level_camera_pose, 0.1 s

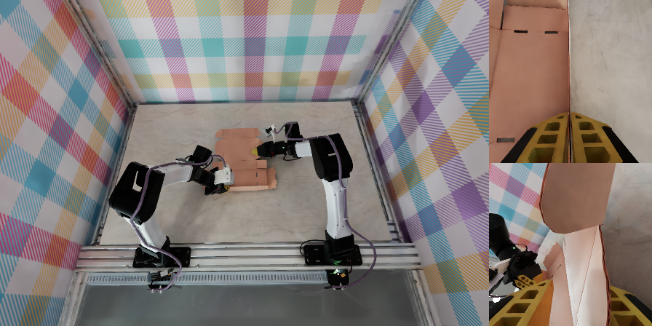R 32 911 585, -98 20 -3, 15 81 57, 31. L -85 932 425, 65 76 -1, 2 -2 -100, 1. Camera 963, -1 86 50, 100 1 0
R508728396402520497515581557031 L479733356565576499502498400001

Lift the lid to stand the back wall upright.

R508720393402518499511562578028 L479733356565576499502498400000
